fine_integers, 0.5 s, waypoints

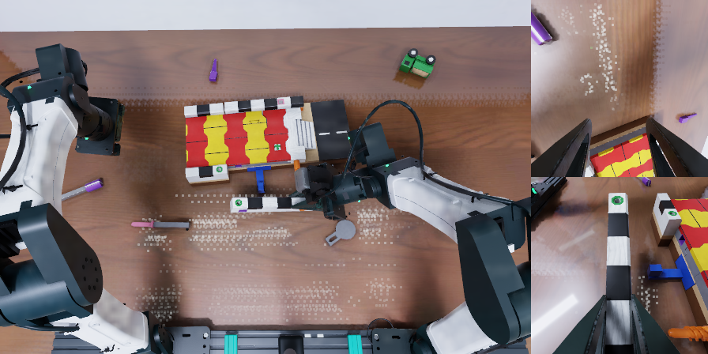R 274 -13 75, -8 86 -51, 100 9 0, 22. L 399 348 130, 29 3 -96, 95 -9 29, 51. Camera 54 30 794, 35 2 -93, 0 -100 -2
27394,-1269,7506,-15087,-16517,-8586,2177,39921,34754,12993,21640,19915,3575,5057

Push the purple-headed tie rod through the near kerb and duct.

27405,-1267,7501,-15082,-16518,-8597,0,35061,40906,10675,19015,26623,2416,5098
